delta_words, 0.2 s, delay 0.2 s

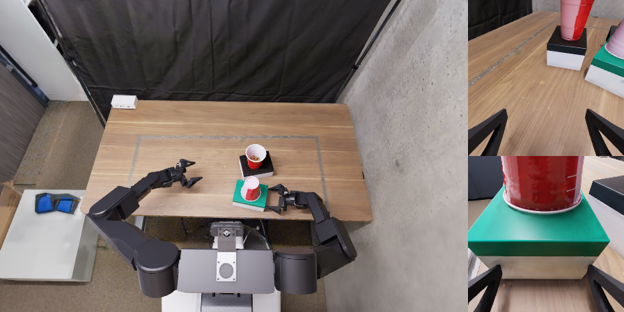R 171 1298 457, -91 36 20, 21 -1 98, 91. L -189 1219 573, 84 36 42, 44 0 -90, 88. Camera 1340, 0 88 47, 100 0 0

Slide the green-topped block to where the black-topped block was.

R left 61 up 2 near 2 cw 4 tipleft 2 close 1 L left 61 up 22 near 22 tipnear 1 ccw 6 open 1
